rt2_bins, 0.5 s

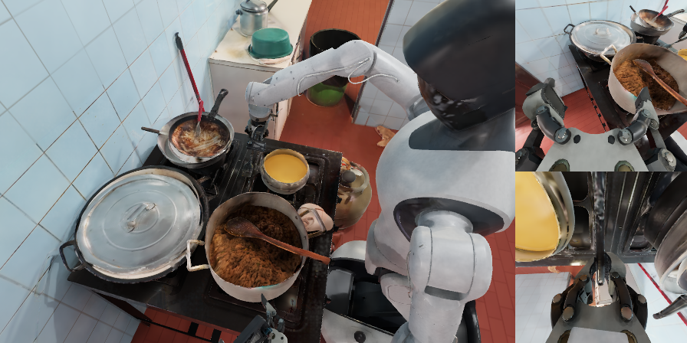R 563 -213 129, 10 0 -99, 98 17 10, 14. L 356 445 269, 88 -38 -28, -39 -92 3, 121. Camera 271 562 988, 21 -58 -79, -94 -34 0

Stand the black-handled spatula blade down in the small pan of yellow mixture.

0 79 99 162 101 122 124 255 128 128 128 128 128 128 0
